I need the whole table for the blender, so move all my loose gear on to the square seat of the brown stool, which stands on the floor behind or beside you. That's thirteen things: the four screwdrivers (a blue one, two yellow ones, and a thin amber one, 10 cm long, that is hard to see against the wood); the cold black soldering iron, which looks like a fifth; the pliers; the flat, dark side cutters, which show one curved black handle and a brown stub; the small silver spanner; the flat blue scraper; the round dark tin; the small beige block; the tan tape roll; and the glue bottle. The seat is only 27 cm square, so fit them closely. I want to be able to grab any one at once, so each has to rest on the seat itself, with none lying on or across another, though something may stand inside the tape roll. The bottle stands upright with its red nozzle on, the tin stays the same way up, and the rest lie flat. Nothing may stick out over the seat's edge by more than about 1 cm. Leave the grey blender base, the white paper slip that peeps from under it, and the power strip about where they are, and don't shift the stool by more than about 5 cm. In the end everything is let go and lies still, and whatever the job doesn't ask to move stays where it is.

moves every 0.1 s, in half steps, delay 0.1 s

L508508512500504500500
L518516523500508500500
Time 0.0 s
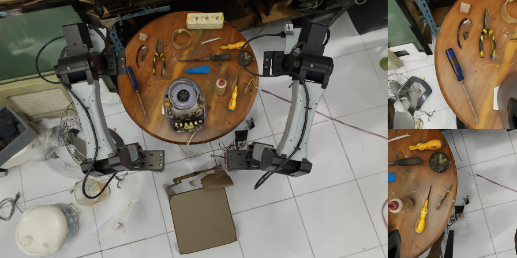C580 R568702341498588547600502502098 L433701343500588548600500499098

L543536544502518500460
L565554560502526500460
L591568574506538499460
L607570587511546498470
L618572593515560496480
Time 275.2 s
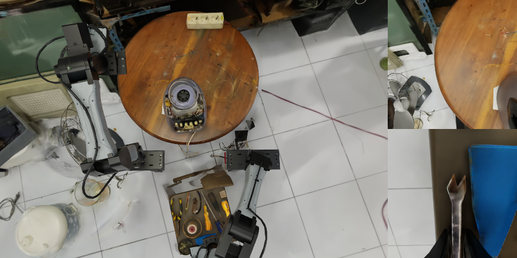C580 R518828181502600501474499597015 L433701343500588548600500500098

R497504483
R495500481
R497500481
R497500483
R497500483
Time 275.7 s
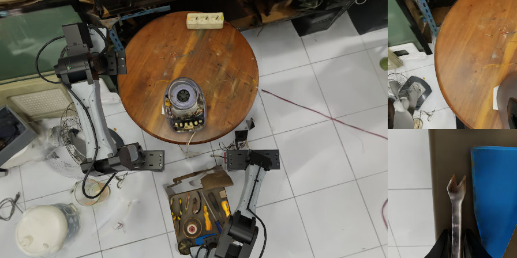C580 R518829180502600501474500597015 L433701343500588548600500500098

R498500486
R498500486
R498500488
R499500492
R499498496
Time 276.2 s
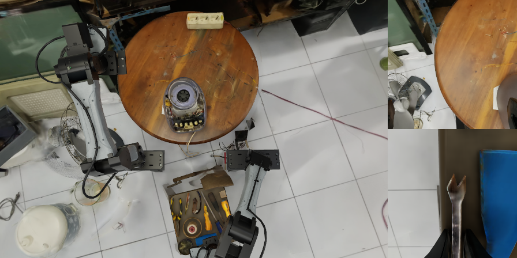C580 R518829179501600499474501596015 L433701343500588548600500500098

hold
hold
R500500500500500500514
R500500500500500500507
R500500502
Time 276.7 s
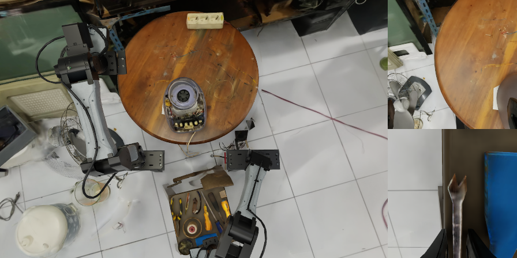C580 R518829178501600499473501596022 L433701343500588548600500500098

hold
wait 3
R498490500
R497482495500500500500
R497470493
R495458491496500501500
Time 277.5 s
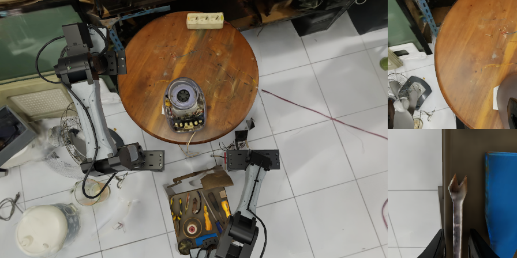C580 R518829178501600499473501596022 L433701343500588548600500500098

R492430487
R491404482491502503500
R491358482491502505540
R490328486491502505540
R491310507492504513540
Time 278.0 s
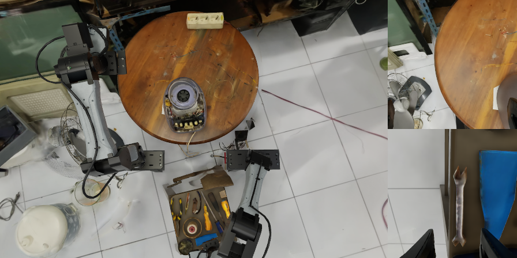C580 R517817177500600497473503596050 L433701343500588548600500500098

R491306529493506519537
R487324567495514532528
R480340586493520543510
R476364606494512550500
R470378608491504551500
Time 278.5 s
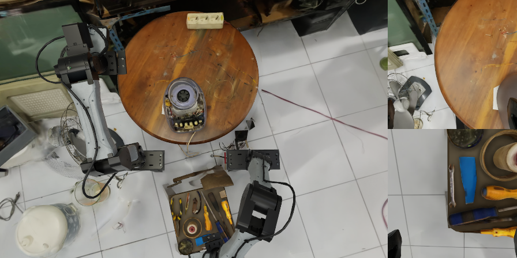C580 R515784184485598490475506597097 L433701343500588548600500500098

R467392600490494547500
R467402590491486541500
R468420570493484531500
R472438560496484522500
R480472545502488514500
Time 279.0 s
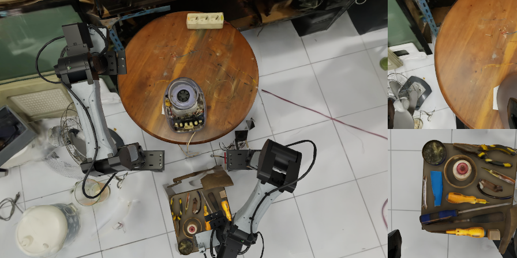C580 R514767203466593485469504595097 L433701343500588548600500500098

R489498539507490507500
R493504527505494505500
R491496515501498506500
R491490507497500506500
R489488504497502506500
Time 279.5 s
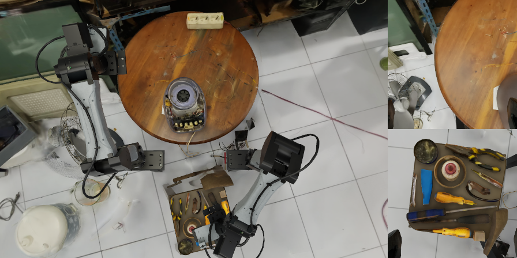C580 R513767208465593486463500593097 L433701343500588548600500500098

R489488504495502505500
R489488504495502505500
R491488505495502505500
R494488499495502505500
R494492497497502506500
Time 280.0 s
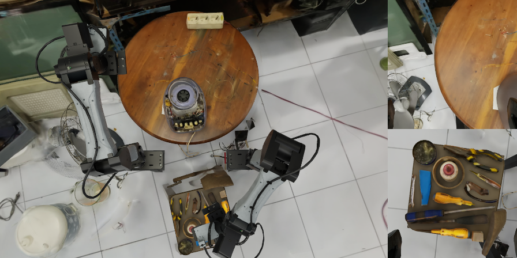C580 R512766209464592486463500593097 L433701343500588548600500500098

R496496497
hold
hold
hold
hold
